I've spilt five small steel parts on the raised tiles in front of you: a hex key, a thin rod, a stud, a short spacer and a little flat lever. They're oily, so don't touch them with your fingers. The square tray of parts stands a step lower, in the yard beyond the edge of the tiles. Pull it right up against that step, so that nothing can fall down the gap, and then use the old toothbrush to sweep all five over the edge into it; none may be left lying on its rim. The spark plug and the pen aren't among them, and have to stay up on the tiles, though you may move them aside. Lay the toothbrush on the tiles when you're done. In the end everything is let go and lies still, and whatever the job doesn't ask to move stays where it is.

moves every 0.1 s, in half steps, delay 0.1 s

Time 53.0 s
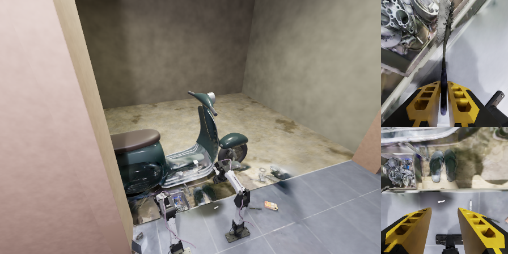C529 R558800535488593534595500532046 L451858492535594498583468454010

L497446488525492512492
L501482480510492501492
L506498476500492496492
L505500480498494494492
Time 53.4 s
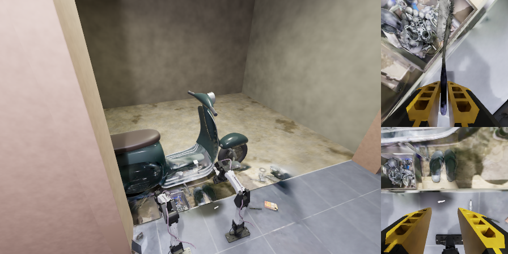C529 R558800535488593534595500532046 L449850494526596513585484451010

L505498482500494494492
L505498482500494494492
L505498482500494494492
L505496488500496496492
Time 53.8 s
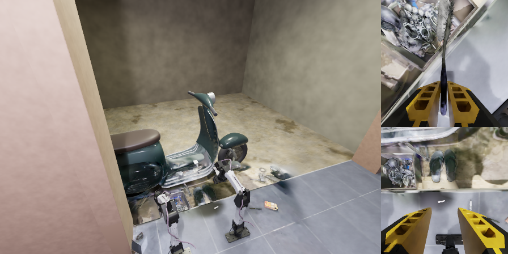C529 R558800535488593534595500532046 L449850492526596512586483452010

L506494494
L506496496
L506498498
L504500498
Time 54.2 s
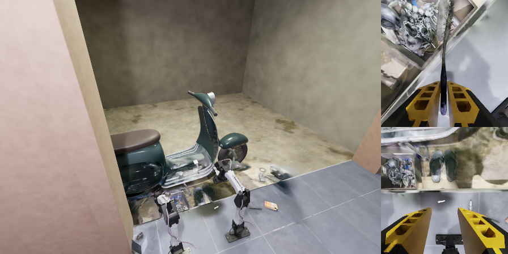C529 R558800535488593534595500532046 L449850491526596513587483453010

hold
hold
hold
hold
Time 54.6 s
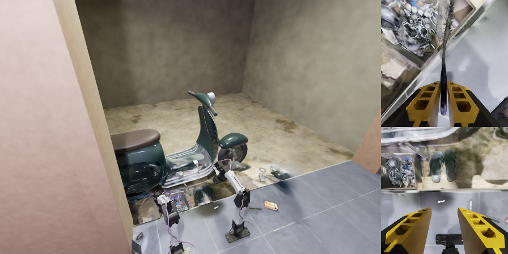C529 R558800535488593534595500532046 L449850491527595513587482453010

L518500503500496498492
L536498507500490496492
L579496514500476494492
L621494525503464490492
L650492527499454486492
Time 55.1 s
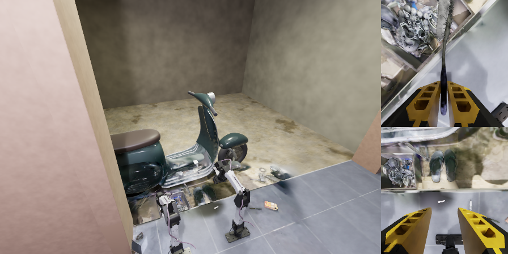C529 R558800535488593534595500532046 L456850492527595517589482458010

L657492525497444482492
L657494523493436481492
L655496521491432479492
L649498521489430483492
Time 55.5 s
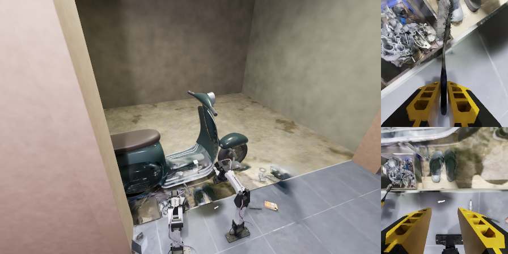C529 R558800535488593534595500532046 L483848498530592526594476475010

L641502520489428485492
L637504522489426489492
L634506526491424489492
L636508536493424491492
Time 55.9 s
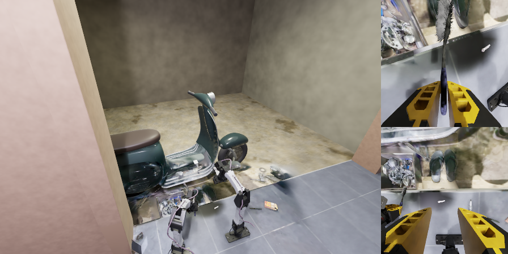C529 R558800535488593534595500532046 L510846499532589531594466501010

L637498550499424492492
L638492554503424492492
L640492554505424492492
L642492554505426492492
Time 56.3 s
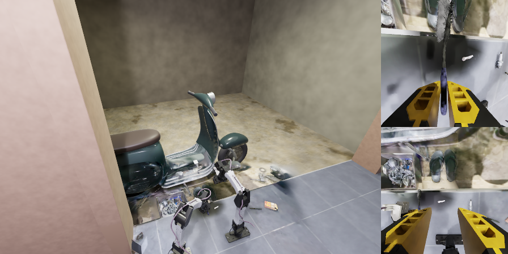C529 R558800535488593534595500532046 L535847503528589536587461529010

L643496550507426492492
L643496550509428491492
L645496549511430491492
L635496546511434491492
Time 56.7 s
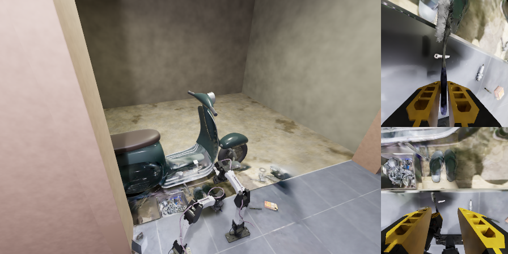C529 R558800535488593534595500532046 L560846508520589541573459555010

L623498545513438491492
L590500537515452493492
L564502531514462495492
L530504522514476499492
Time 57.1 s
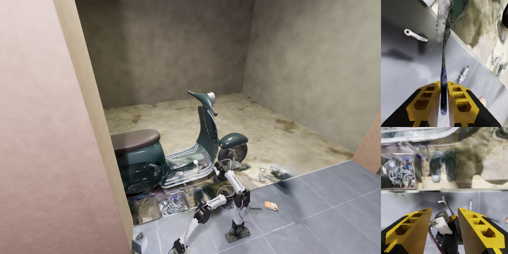C529 R558800535488593534595500532046 L579845512513588545555456571010

L517506517514484501492
L507510511512492505492
L509512509510494507492
L510512507510496507492
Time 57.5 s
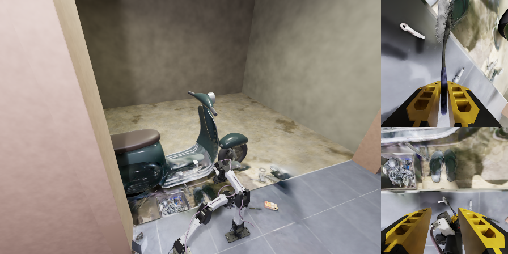C529 R558800535488593534595500532046 L581844513511587547548453574010

L510514507510498507492
L506516502508498507492
L504510504506500504492
L502502504
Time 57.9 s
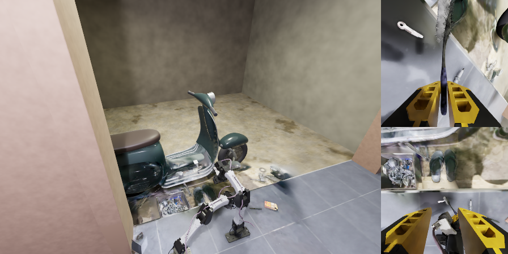C529 R558800535488593534595500532046 L582846514509586550548452573010

L500498504
L502496502
hold
hold
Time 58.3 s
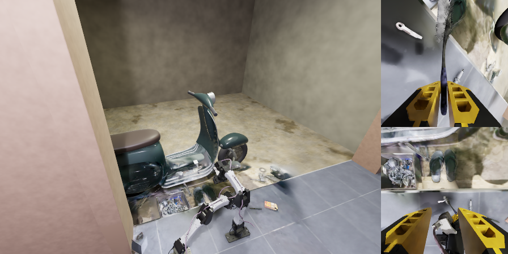C529 R558800535488593534595500532046 L582846514508585552548451573010

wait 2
L506512500496502498492
L512524503494504494492
L527556510489510485492
L535586509481516483492
L518608497478516492492
L499614492478512500492
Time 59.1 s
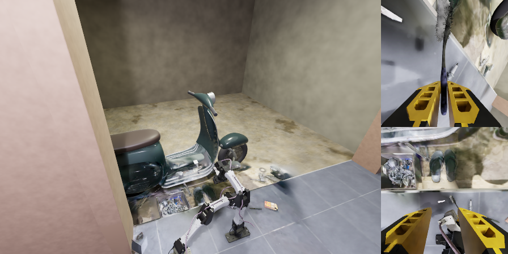C529 R558800535488593534595500532046 L590849517520583552545445570010

L474584478482508503492
L460554467486506503492
L451524452488504503492
L442514444486498501492
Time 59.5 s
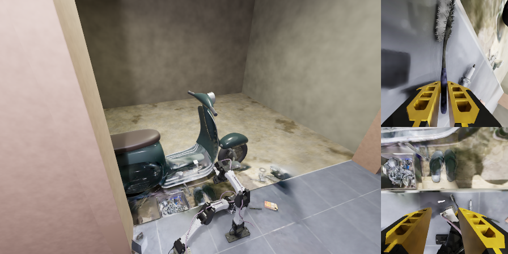C529 R558800535488593534595500532046 L589861515522585549549447569010

L447512434486502499492
L447512428486506499492
L444510418486516499492
L444510410486524499492
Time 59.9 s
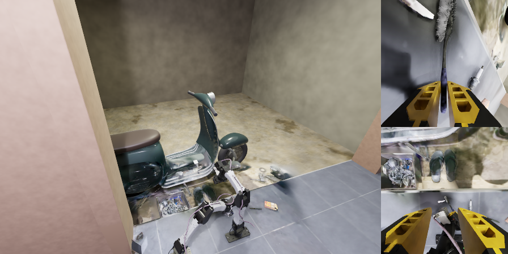C529 R558800535488593534595500532046 L581861509522585548551448568010

L433510403484534501492
L425510400484540501492
L411510397484546501492
L399510396484550501492
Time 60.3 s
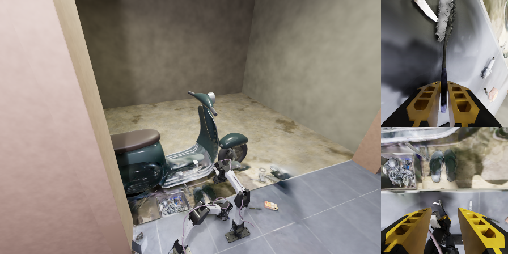C529 R558800535488593534595500532046 L571861497529585544561449561010

L389510402484552501492
L380510411486552501492
L373510421486552501492
L371512424488552501492
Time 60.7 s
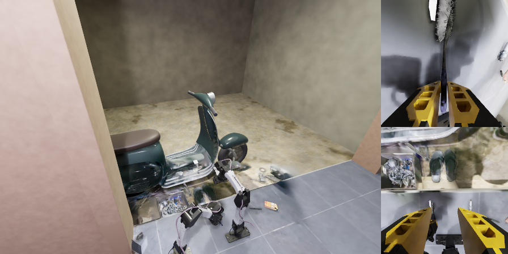C529 R558800535488593534595500532046 L555861484537587533575451546010

L371510432488552499492
L368512434488552499492
L368510440488552499492
L370510444490554497492
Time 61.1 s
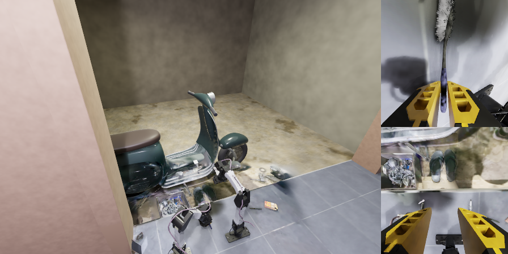C529 R558800535488593534595500532046 L534861478541589522584454530010

L371512453492554495492
L373512457494554496492
L372512463494552496492
L374512471496552496492
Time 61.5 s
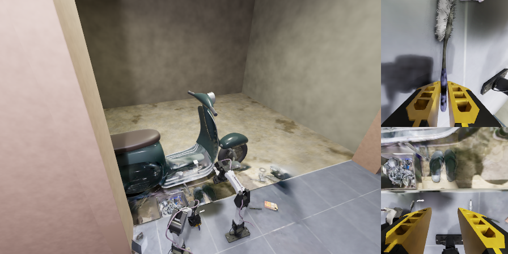C529 R558800535488593534595500532046 L512860475545589508588455512010

L375512487498550496492
L376512499502550498492
L379512507504548500492
L383512514506548502492
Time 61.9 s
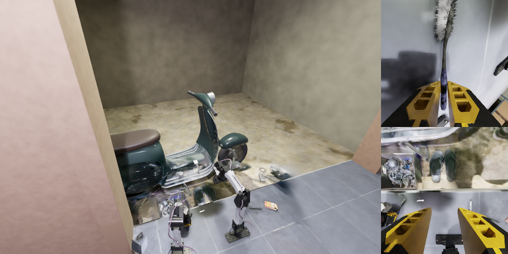C529 R558800535488593534595500532046 L492860474548588494587452495010

L390512520508546505492
L392510522508544507492
L398508527506544506492
L400508529504544504492
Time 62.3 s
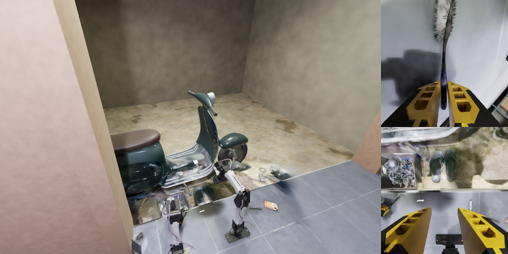C529 R558800535488593534595500532046 L476861479546587485584451476010

L403508535504538504492
L405508537504532504492
L413492538513518511492
L421476534521508518492
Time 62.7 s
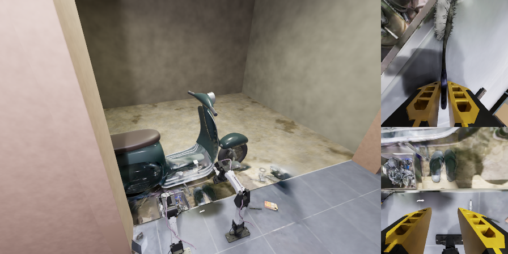C529 R558800535488593534595500532046 L462861487541589478579453460010

L442448524534498525492
L461428519546494527492
L481422507542492523492
L495438492529492514492
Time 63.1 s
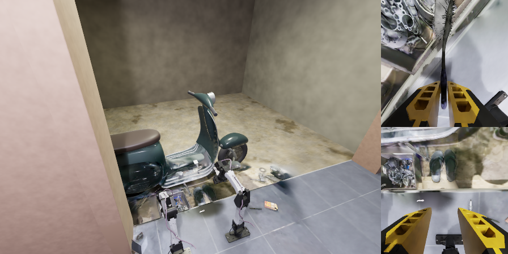C529 R558800535488593534595500532046 L452855493527596495584474452010

L501476484512492503492
L503496480500494498492
L505498482500494496492
L505496484500494496492
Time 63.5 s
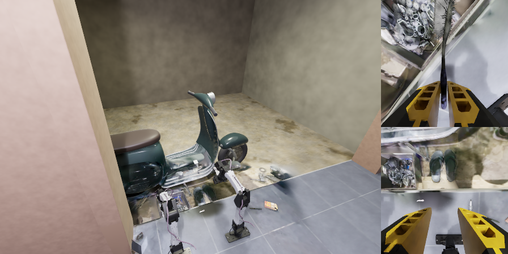C529 R558800535488593534595500532046 L451850494521598503585483451010

L505496484500494494492
L507496484500494494492
L505494488502494496492
L506492494504496496492
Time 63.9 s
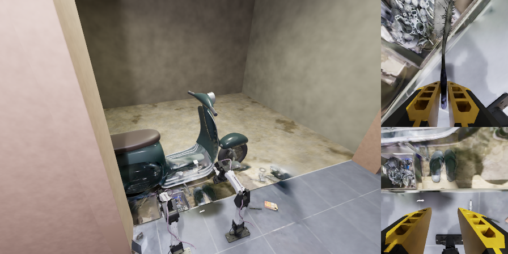C529 R558800535488593534595500532046 L451851492521598502586482452010

L506494500
L504498502
hold
hold
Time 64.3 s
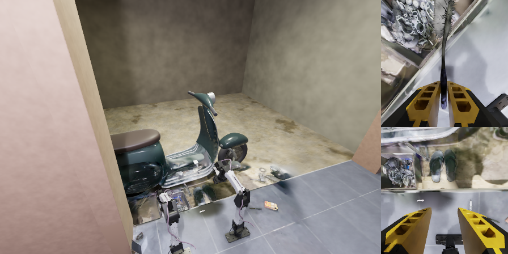C529 R558800535488593534595500532046 L451850492522597504587482453010

hold
hold
L509498489502498502492
L518496475504494504492
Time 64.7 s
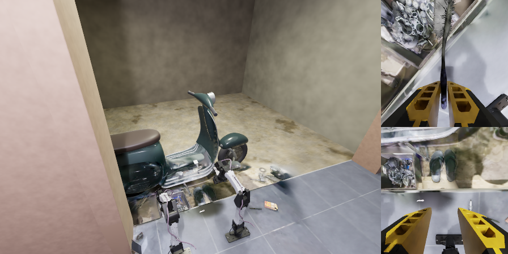C529 R558800535488593534595500532046 L451850492523597505587482453010

L542488445509484511492
L562482424515476515492
L570478415513472517492
L562482418511470519492
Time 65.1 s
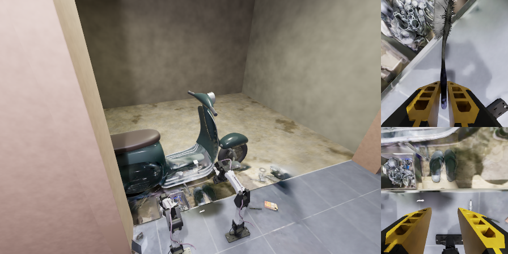C529 R558800535488593534595500532046 L459848482518597515591490459010

L538494441505474516492
L521500457501478514492
L503506480497484510492
L497506490495490508492
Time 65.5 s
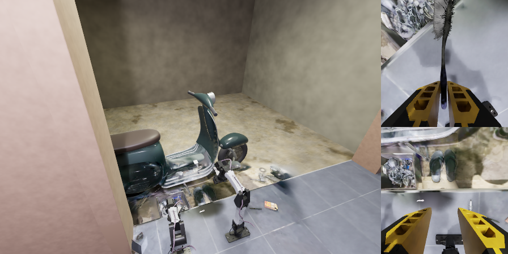C529 R558800535488593534595500532046 L467845472511597523595497469010

L494506498495494508492
L494506498495498508492
L496506498495500508492
L496506498495502508492
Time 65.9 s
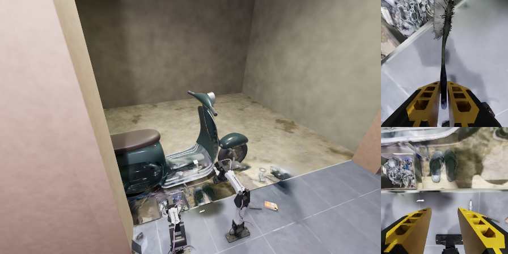C529 R558800535488593534595500532046 L467845472509597523596497472010

L496506498498500506492
L496504500
L498504500
hold
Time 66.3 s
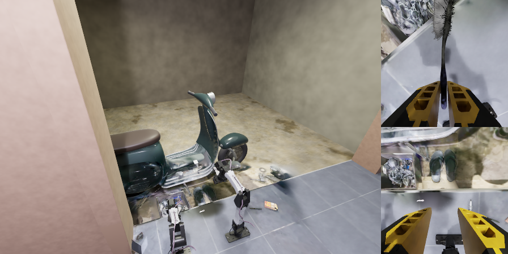C529 R558800535488593534595500532046 L466845471506597522596500472010

hold
hold
hold
hold
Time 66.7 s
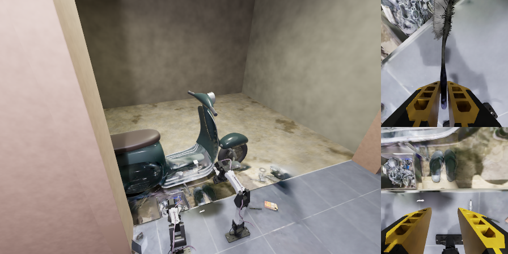C529 R558800535488593534595500532046 L466846471506597522596500472010

hold
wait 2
L518500505500494496492
L535500511501488492492
L578498524501470484492
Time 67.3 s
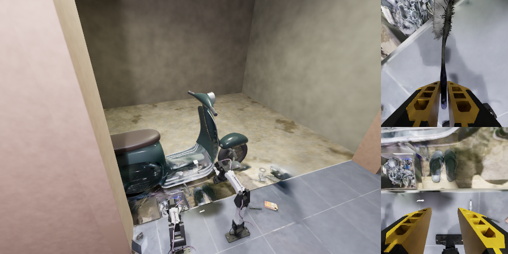C529 R558800535488593534595500532046 L468846472507597522596500472010

L612498532504452476492
L635498540502436470492
L639500540500422468492
L639500542498416466492
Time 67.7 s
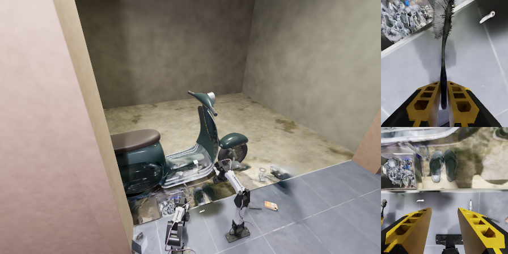C529 R558800535488593534595500532046 L488846478514595527598490484010

L639490550500412466492
L638480560504410466492
L642476566507410464492
L639476568507410464492
